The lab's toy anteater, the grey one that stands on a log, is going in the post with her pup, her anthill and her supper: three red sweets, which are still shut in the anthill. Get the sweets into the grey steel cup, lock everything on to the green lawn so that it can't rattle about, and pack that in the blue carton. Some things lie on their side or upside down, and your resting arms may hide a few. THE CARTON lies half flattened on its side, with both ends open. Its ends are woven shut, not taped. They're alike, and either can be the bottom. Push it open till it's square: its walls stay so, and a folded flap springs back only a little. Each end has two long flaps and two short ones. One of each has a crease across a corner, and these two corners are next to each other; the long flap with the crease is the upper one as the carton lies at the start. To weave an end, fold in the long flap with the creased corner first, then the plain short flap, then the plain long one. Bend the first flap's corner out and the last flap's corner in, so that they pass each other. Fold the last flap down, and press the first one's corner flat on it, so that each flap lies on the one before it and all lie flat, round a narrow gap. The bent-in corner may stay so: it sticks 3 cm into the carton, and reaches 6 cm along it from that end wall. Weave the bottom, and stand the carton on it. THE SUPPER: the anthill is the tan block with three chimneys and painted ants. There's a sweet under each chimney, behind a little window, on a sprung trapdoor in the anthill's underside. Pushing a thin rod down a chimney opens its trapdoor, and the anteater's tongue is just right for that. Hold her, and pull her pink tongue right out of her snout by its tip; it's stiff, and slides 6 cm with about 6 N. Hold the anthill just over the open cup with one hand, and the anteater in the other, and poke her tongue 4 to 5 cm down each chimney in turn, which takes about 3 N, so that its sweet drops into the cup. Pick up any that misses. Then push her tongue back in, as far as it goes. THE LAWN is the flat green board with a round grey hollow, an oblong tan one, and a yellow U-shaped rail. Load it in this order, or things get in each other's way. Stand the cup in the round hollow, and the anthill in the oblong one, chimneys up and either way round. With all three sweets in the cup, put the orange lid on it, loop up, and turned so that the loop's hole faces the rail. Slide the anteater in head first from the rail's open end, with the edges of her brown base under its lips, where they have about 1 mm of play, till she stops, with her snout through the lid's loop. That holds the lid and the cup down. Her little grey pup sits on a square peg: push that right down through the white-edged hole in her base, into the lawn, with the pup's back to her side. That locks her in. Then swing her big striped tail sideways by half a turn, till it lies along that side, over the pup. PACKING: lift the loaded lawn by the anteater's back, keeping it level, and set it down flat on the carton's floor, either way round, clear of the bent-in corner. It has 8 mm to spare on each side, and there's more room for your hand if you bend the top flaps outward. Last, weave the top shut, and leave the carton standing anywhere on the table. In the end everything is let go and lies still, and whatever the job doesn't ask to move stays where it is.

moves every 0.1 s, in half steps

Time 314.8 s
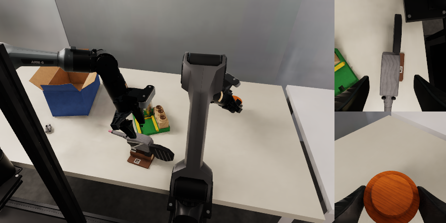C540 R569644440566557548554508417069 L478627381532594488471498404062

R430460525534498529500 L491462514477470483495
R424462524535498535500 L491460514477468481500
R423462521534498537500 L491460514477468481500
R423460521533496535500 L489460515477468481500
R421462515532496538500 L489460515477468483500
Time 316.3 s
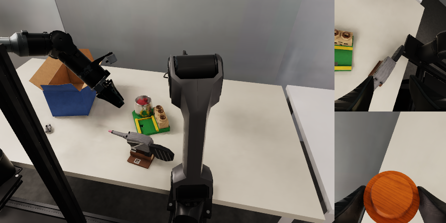C540 R525621447519554582520580443069 L466607389567571480519457412050

R433472485508492533500 L482470519483474488500
R447478486507496529500 L485476514485480489500
R441476483505496532500 L485474516485478487500
R433474479507496537500 L482470519485476487500
R446480482505496530500 L485474516487480489500
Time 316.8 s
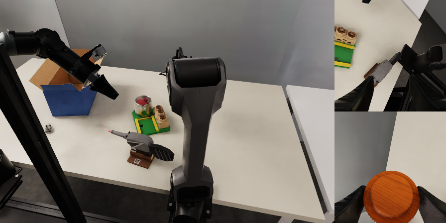C540 R513615445506552585503585448069 L462602392575564483528446421050

R443480477504494534500 L483472516485478489494
R433476471503492536500 L479470517483476488494
R445480476503492528500 L485476516485480489500
R442478473502494533500 L483474516485478489500
R436476466499492537500 L479472517483476488500
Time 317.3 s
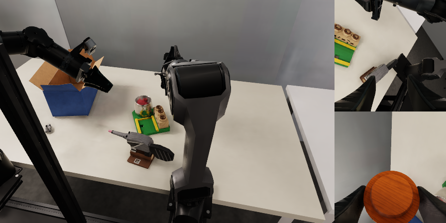C540 R502610440491549587486585450069 L458597394581557488534436431044

R448482471499494531500 L485478514485480489500
R445480466498494533500 L483474516485478489500
R437478460495492538500 L479472517483476488500
R449482467495494532500 L483476516485480489500
R445480460493492532500 L482474519485478489500
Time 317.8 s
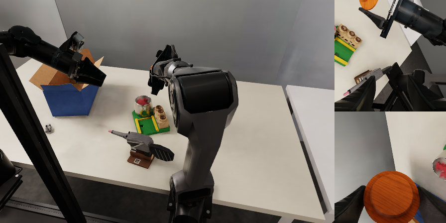C540 R491605434477546586467579448069 L454593397587550494538427444044

R439480453492490535500 L480472519483476488500
R451484460492492529500 L483476514486480491500
R450484454489492529500 L485476516485480489495
R444484448488490534500 L486478518483478490495
R456488455488492528500 L490482517487482491500
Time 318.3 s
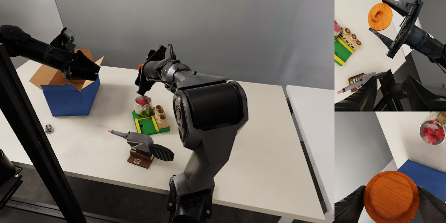C540 R480600425462544581454568442069 L450588399590544501540419458040

R453488450489490529500 L502486518487482491500
R449484442486490534500 L510490518487482491500
R458488453486492528500 L512494516490486492500
R459488448484492528500 L509494510495492495500
R461490448484492527500 L505496505
